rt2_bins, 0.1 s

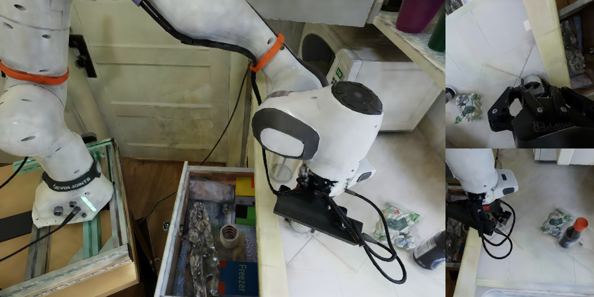R 489 -375 33, 2 0 -100, -65 76 -1, 46. Camera 211 -565 555, 27 66 -70, 92 -38 0

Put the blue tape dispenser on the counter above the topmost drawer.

0 128 128 128 128 129 128 234
